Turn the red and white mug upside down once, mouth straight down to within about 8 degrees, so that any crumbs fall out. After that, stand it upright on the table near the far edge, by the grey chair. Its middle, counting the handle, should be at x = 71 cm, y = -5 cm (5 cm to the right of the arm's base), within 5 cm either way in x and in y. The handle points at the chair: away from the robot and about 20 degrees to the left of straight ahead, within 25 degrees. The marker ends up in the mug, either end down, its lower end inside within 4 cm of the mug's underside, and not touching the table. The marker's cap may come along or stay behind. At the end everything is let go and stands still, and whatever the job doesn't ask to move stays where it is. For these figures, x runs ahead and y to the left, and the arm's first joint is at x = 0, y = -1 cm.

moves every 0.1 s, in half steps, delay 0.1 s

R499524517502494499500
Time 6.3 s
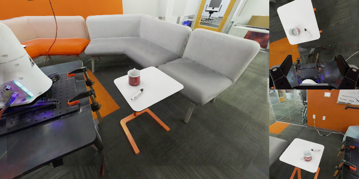C542 R514481349505599511527509404088e390409330

R494550534502488499500
R493572548503482497500
R493564545503484497500
R493568548505482496500
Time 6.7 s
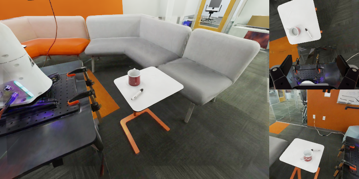C542 R513489353504599511532509406088e391409330

R493568548505480496500
R493576553506478495500
R492562543505482496500
R493564545505482496494
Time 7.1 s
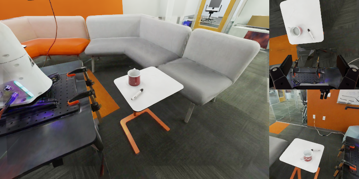C542 R512499360504599513540510409088e393409331

R493566545505482496494
R494574552506480495500
R494562542505482496500
R495566544505482496500
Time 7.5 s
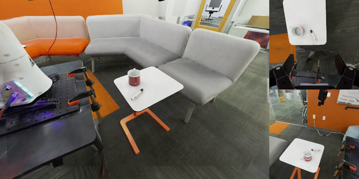C542 R511509367504599515548511413082e395409332

R493568545505482496500
R493576550505480496500
R495562541505482496500
R496566542505482496496
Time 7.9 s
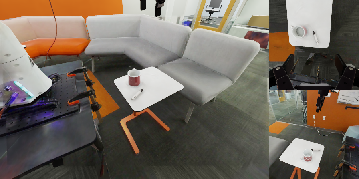C542 R509520373504599516555512417082e399410335

R498568544503480495500
R496576548503480495500
R495564541505484496500
R495568541505482496500
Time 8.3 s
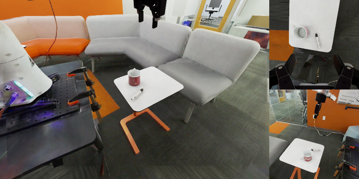C542 R508530379504598518562512422078e405411338

R498570541505480496500
R498578544505478496500
R500566537505484496500
R498570538503484495494
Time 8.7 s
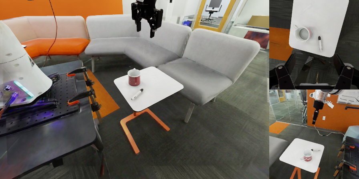C542 R507540385503598520569512429078e411412342

R499574540503482495494
R498580544503478495500
R498566535502482496500
R500572534502482496500
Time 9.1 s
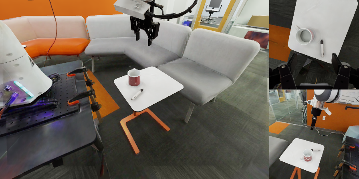C542 R506551390503598521575512435072e417415348

R504574536505482496500
R505582540506480495500
R508568535505484496500
R511572532503482495494
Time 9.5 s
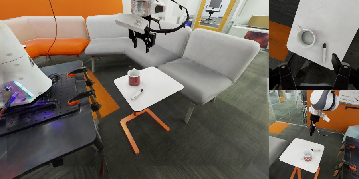C542 R504561394502597523580512441072e423418352

R513576531503482495494
R511584535505480496500
R513570528505484496500
R513576528505484496500
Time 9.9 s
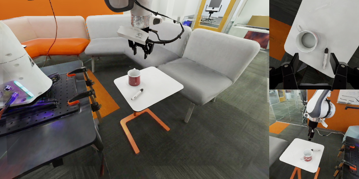C542 R503573399501597524585512449065e432424357

R515580527505482496500
R513586528506480495500
R513574525505484496500
R514570520505486496491
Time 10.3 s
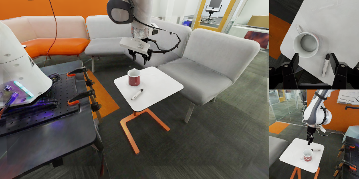C542 R503585402500597525590511457065e440431359

R516560516505488496491
R514552514505490496493
R515544511505490496500
R515536511505492496500
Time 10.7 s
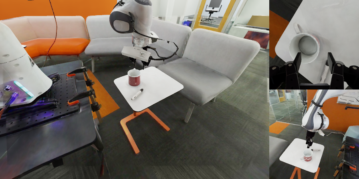C542 R503592404499597525592511462056e445437360

R513530510505494496500
R513524510505494496500
R512522508505496496500
R511520507503496497500
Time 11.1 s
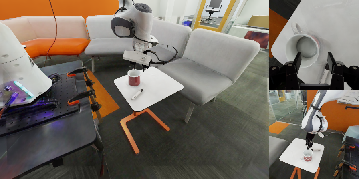C542 R503597404499596526593511465056e449441360

R511520507503496497500
R511516507
R511510507
R510504505
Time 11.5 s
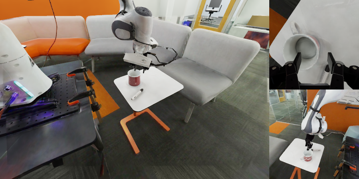C542 R503599405499596526593511466056e451443360

R510500505
R510500505
R508500504
R504500502
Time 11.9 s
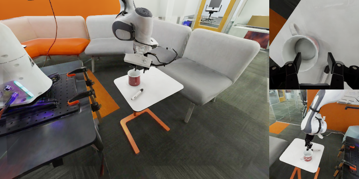C542 R504600405499596527594510467056e451443360

hold
hold
hold
hold
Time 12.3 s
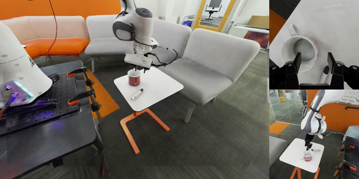C542 R505600405500596528594510467056e452444360

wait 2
R500530500
R500560500
R501564502
R501566502
R504558502
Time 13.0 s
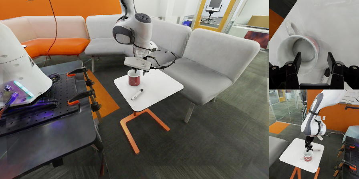C542 R504607405499596527594510467056e455449360

R505536503
R507520505
R507506505
R505498503
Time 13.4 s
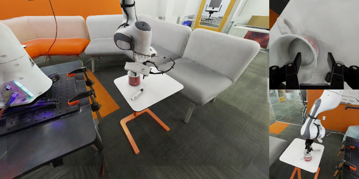C542 R504612405499596527594510466056e458453360

R504498502
hold
R500498500500498500460
R499498498500498500460
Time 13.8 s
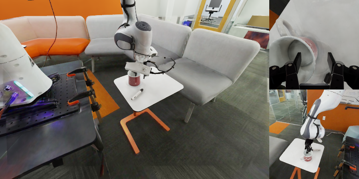C542 R505611406500596527594510467053e458454360

R499500498500498500460
R499500498500500500460
R499500498500500500469
R499500498500500500479
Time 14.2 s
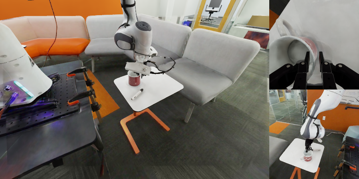C542 R505611406500596528594510467011e458454360

R499500498500500500489
R499500498500500500491
R499500498500500500491
R499500498500500500491
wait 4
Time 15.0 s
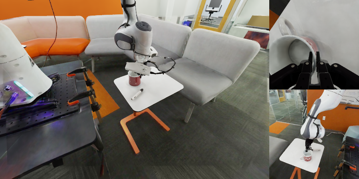C542 R505611405500596528594510467009e458453359

R497474500
R497450500
R496416501509500514491
R495386504520500527491
R494364502529500541491
R497354497532502547492
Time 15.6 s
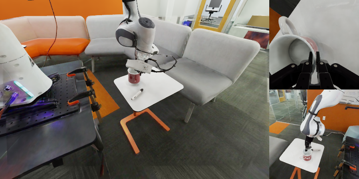C542 R504605407493594533593518469009e456449356

R499356496533504548492
R497362503533504551492
R493372511533504551492
R493378516533502551492
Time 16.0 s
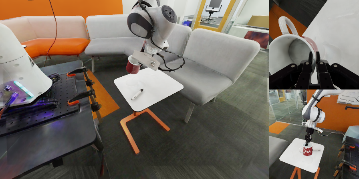C542 R504585406470581551585546476009e454441345

R494384521533502551492
R497386524531502552492
R499390527531502552492
R502394527532502554492
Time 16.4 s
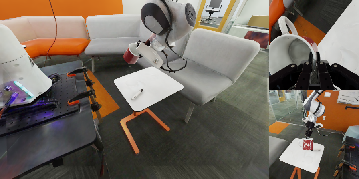C542 R502569407454563562572568485009e455442339

R505400530535502554492
R506402532536502556492
R509404532536502556492
R510404531536502556492
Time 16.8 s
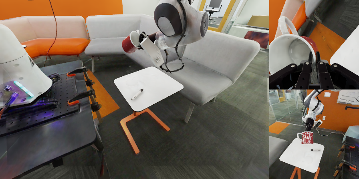C542 R501558409443543570557582497009e458447334

R510406531538502557492
R512406529538500557492
R510408528538500557492
R512410527538500557492
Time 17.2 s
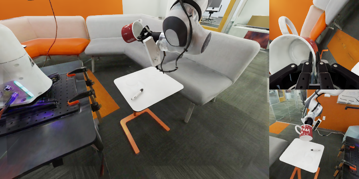C542 R501548412436515576536593512009e463456330

R512410524538498557492
R512412521538498557492
R511414519538496557492
R511418517536496556492
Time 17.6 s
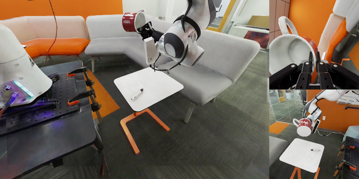C542 R501538415437486576513595529009e466465327

R512420514538496554492
R512422514539494556492
R512424511539494556492
R512428508539494556492
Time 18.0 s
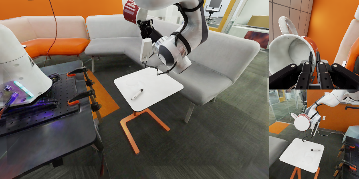C542 R501528419445455571489587547009e469475325

R512432505539494556492
R511434504539492556492
R508438501539492556492
R507440499541492555492
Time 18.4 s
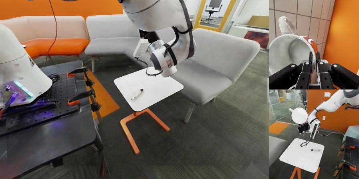C542 R502521421457434562472575560009e470483325

R506444498541492555492
R507446496541492555492
R506452495541492555492
R506454492540492553492
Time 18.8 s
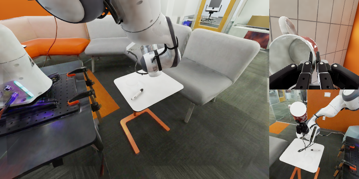C542 R502514423478414546455551573009e470491325

R507458489540492553492
R507462489541492552492
R508466488541494552492
R508470488541494552492e500526516
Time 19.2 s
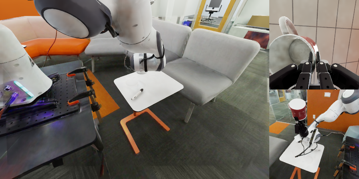C542 R502510424500404530446525580009e470496325

R507476486541492552492e501522520
R504480486541492552492
R501486492530492535492
R499490493521492522492
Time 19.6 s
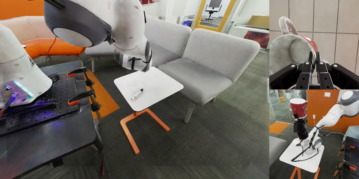C542 R503507423521403514444500583009e470500326

R501496492511492509492
R505496490507494505492
R504496492504494502492
R502496493506492500492
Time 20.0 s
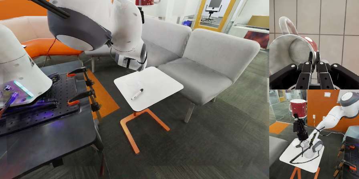C542 R503507423527404509444492582009e470502326

R499496496503494500492
R497496500
R495498504
R494498505
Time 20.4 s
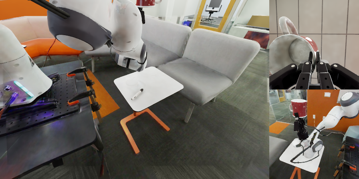C542 R504506422528404507442489581009e470502326

R495498507
R497498505
R497498503
hold
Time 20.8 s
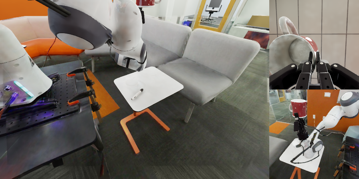C542 R504506422528404507442489580009e470501327

hold
hold
hold
hold
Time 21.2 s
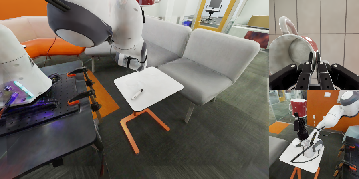C542 R504506422527404508441491580009e470500327

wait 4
R501506502485500492492
R503510500470500483492
R506514500457500476492
R506514500447500469492
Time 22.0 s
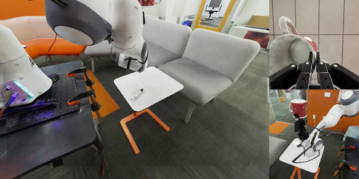C542 R504508422524404516441498581009e470497325

R507512499442500465492
R507512499442500465492
R510516499442498465492
R508522501442498465492e488404486
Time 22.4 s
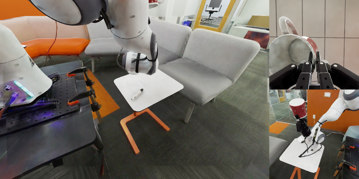C542 R508510420511409540443528578009e469486321

R510528499443498467492e485408492
R513532497442498468492
R517538496442498468492
R519542495442498468492
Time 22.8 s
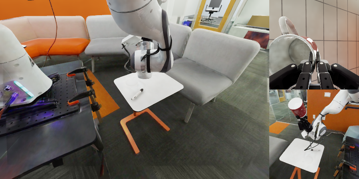C542 R512514418498422563449555566009e467473320

R525546492443498467492
R526550491444496468492
R531556490443496470492
R532562489444496471492
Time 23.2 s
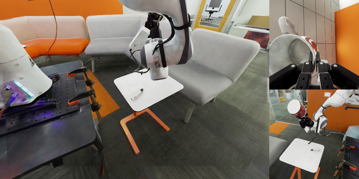C542 R517518415488443581460578549009e465463320

R535566486444496471492
R537568482444496474492
R540574479444498474492
R542576475444498474492
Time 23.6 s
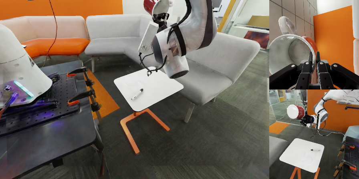C542 R522524412482465592471591529009e462457322

R543580474444498474492
R545584473445498475492
R546588471445498475492
R545590470445498475492
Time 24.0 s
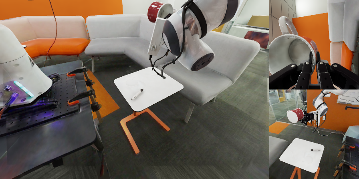C542 R530533408479497598487599500009e460451326

R547594468445498475492
R545598467445498475492
R545600467445500475492
R546604464445500475492
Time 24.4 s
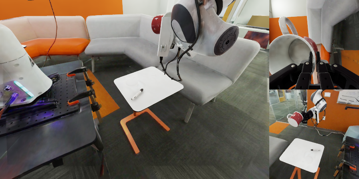C542 R537543404481526595501597474009e459448331

R543608464445500475492
R542610462445498475492
R540614464445498475492
R537616463445498475492
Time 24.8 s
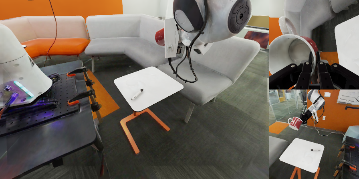C542 R544554400486552584513585449009e458447337

R536618465447500474492
R533620464447500474492
R528626466445500475492
R523632465445498475492
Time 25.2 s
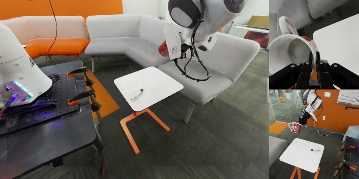C542 R550564398495571570522570432009e458447343

R518640466445498475492
R517644467444500477492
R511618473459500485492
R509618474459500485492
